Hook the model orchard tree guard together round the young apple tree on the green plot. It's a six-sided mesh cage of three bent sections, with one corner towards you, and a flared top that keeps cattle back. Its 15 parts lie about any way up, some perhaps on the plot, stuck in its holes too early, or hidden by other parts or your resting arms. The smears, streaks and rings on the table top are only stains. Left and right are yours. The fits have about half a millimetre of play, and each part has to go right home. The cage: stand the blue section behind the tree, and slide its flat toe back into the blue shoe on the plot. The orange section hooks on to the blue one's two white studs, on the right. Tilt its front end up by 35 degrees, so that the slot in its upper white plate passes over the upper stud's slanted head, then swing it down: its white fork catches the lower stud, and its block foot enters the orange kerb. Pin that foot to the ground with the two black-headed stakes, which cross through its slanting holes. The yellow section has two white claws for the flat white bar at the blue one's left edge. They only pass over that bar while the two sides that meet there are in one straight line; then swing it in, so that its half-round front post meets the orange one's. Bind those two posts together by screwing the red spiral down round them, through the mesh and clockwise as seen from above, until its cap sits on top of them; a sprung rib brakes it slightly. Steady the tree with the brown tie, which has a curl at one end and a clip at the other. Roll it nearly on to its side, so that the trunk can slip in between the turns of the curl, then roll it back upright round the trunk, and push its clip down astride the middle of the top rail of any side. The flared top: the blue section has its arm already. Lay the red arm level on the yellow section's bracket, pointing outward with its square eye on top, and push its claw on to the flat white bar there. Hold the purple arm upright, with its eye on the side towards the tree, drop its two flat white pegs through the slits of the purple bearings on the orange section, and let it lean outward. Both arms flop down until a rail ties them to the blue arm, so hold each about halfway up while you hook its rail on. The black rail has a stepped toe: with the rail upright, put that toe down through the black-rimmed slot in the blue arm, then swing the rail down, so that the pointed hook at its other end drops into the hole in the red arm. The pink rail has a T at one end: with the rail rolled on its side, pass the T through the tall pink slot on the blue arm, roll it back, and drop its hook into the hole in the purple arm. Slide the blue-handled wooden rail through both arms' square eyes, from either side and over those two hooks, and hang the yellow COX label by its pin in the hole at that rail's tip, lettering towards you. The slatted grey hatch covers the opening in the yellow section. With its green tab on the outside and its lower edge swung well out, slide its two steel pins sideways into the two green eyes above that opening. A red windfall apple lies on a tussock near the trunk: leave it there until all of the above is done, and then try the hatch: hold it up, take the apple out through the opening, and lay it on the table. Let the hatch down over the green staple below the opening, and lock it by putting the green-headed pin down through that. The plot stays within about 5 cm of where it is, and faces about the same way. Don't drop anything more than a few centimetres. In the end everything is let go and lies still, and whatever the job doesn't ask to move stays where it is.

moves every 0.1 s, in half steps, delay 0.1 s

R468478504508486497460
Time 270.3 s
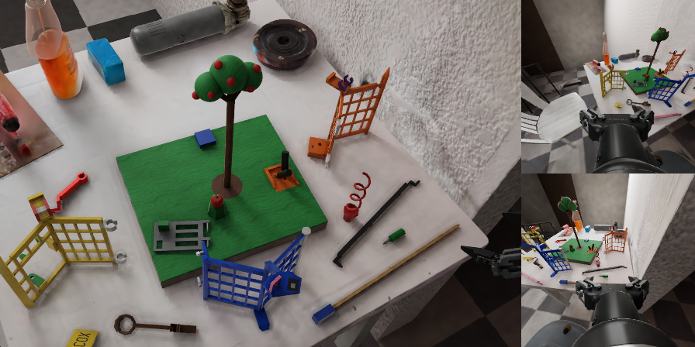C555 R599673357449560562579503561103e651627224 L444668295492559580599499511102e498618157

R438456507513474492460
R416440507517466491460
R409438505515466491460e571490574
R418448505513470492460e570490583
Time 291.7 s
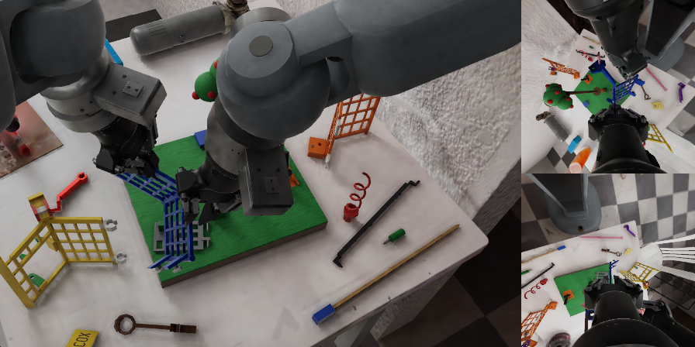C555 R490648340473596507406475478016e591544357 L479649358524595517462526411005e424551267

L457496565499480482496
L464494568499482482496
Re504520509 L470496571499482484496
Re504522511 L473498572501480486496
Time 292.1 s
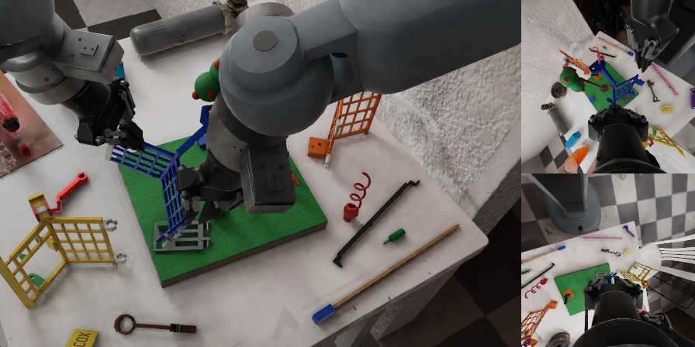C555 R491648340473596507406475478016e593544357 L472648371534592520478529407005e424555271

R509498515502504510500 L477500571501478486496
R519494537506506519500 L479500575501478484496
R530496539504508520500 L484500570499480486496
R534496542504510524500e593528507 L481498571500474488496
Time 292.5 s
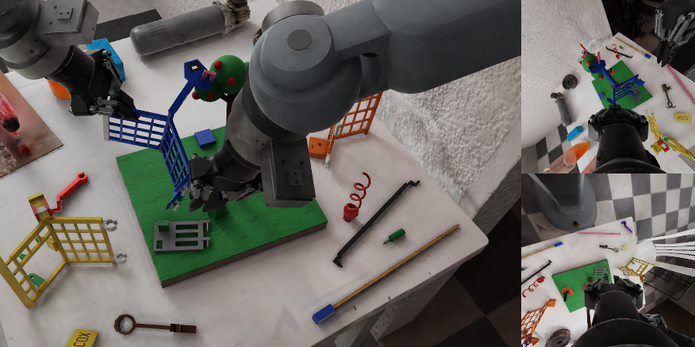C555 R493647345463592510408465480016e603548359 L469648385541587526495530405005e427560278

R536494550507510527500e604538503 L481498573500470488496
R531500533503506518500 L485498552501480492496
R529504535504508520500 L491506540498478490496
R532504551507510527500 L497512539498468488496
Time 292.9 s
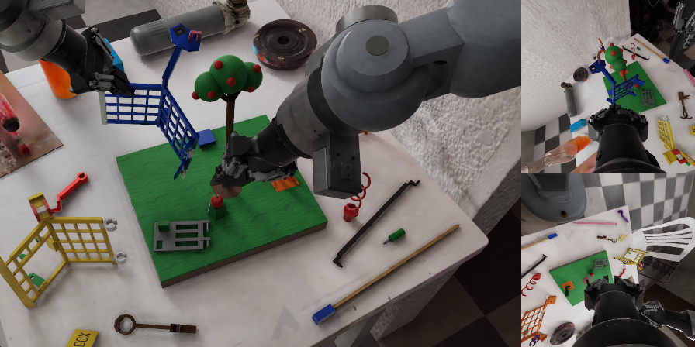C555 R498644355448584518415451482016e620553359 L466647396543584533515529405005e429563283

R532512533503508516500 L500512524499480492496
R530510531503508518500 L503510518497482492496
R530502549507508529500 L501510526496470491496
R533514535501508516500 L503510518497480494496
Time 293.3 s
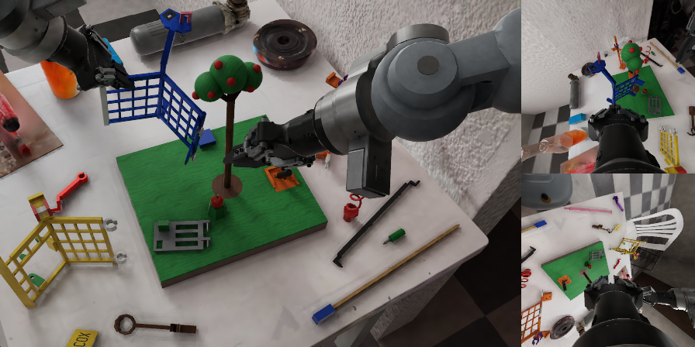C555 R503644365435572525424437484016e635560356 L465650402541582539535526410005e429566284

R531514533503508516500e558546481 L506510511497482492496
R529504547507510527500e574558470 L503510518494472489496
R531512535501510518500 L502510512495482495496
R531516533503508518500 L509512506495482495496
